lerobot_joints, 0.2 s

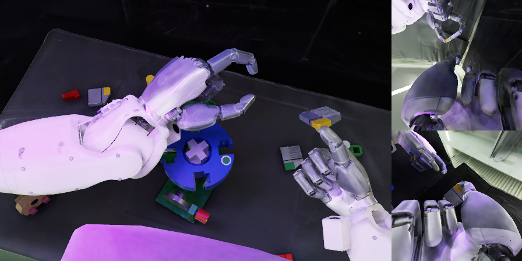R joints 83 -72 -18 116 22 4 23, 435 -127 312, 31 75 59, -61 -32 73, 55, tips -51 -61 202, -49 -128 203, -21 -75 99, -2 -79 92, 15 -87 82. L joints 79 -51 -2 111 -78 -43 -7, 466 -15 353, 31 -92 -24, 86 17 47, 29, tips -46 78 197, -45 117 199, -20 75 102, 0 77 96, 19 83 84. Camera 187 3 796, 38 9 -92, 24 -97 0
{"right_j1.pos": 83.0, "right_j2.pos": -72.4, "right_j3.pos": -18.1, "right_j4.pos": 116.1, "right_j5.pos": 21.6, "right_j6.pos": 4.3, "right_j7.pos": 23.4, "right_grip.pos": 58, "right_thumb_x.pos": -50.5, "right_thumb_y.pos": -61.5, "right_thumb_z.pos": 202.2, "right_index_x.pos": -49.5, "right_index_y.pos": -128.3, "right_index_z.pos": 203.0, "right_middle_x.pos": -21.0, "right_middle_y.pos": -75.3, "right_middle_z.pos": 98.9, "right_ring_x.pos": -2.2, "right_ring_y.pos": -78.8, "right_ring_z.pos": 92.5, "right_little_x.pos": 14.8, "right_little_y.pos": -87.0, "right_little_z.pos": 81.6, "left_j1.pos": 78.7, "left_j2.pos": -51.0, "left_j3.pos": -2.0, "left_j4.pos": 111.3, "left_j5.pos": -78.4, "left_j6.pos": -42.8, "left_j7.pos": -6.9, "left_grip.pos": 30, "left_thumb_x.pos": -46.3, "left_thumb_y.pos": 78.4, "left_thumb_z.pos": 197.0, "left_index_x.pos": -45.4, "left_index_y.pos": 117.3, "left_index_z.pos": 198.5, "left_middle_x.pos": -19.7, "left_middle_y.pos": 74.7, "left_middle_z.pos": 102.0, "left_ring_x.pos": 0.4, "left_ring_y.pos": 76.6, "left_ring_z.pos": 95.6, "left_little_x.pos": 18.7, "left_little_y.pos": 83.1, "left_little_z.pos": 84.4}

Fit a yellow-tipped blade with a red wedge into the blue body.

{"right_j1.pos": 82.6, "right_j2.pos": -70.1, "right_j3.pos": -17.4, "right_j4.pos": 116.1, "right_j5.pos": 26.9, "right_j6.pos": 6.1, "right_j7.pos": 22.5, "right_grip.pos": 12, "right_thumb_x.pos": -50.8, "right_thumb_y.pos": -60.7, "right_thumb_z.pos": 202.3, "right_index_x.pos": -49.1, "right_index_y.pos": -127.7, "right_index_z.pos": 202.9, "right_middle_x.pos": -21.0, "right_middle_y.pos": -75.3, "right_middle_z.pos": 98.9, "right_ring_x.pos": -2.2, "right_ring_y.pos": -78.8, "right_ring_z.pos": 92.5, "right_little_x.pos": 14.7, "right_little_y.pos": -87.1, "right_little_z.pos": 81.6, "left_j1.pos": 78.2, "left_j2.pos": -51.0, "left_j3.pos": -1.5, "left_j4.pos": 111.3, "left_j5.pos": -78.7, "left_j6.pos": -42.5, "left_j7.pos": -6.9, "left_grip.pos": 30, "left_thumb_x.pos": -46.3, "left_thumb_y.pos": 78.4, "left_thumb_z.pos": 197.0, "left_index_x.pos": -45.4, "left_index_y.pos": 117.3, "left_index_z.pos": 198.6, "left_middle_x.pos": -19.8, "left_middle_y.pos": 74.8, "left_middle_z.pos": 101.9, "left_ring_x.pos": 0.3, "left_ring_y.pos": 76.7, "left_ring_z.pos": 95.5, "left_little_x.pos": 18.7, "left_little_y.pos": 83.1, "left_little_z.pos": 84.4}
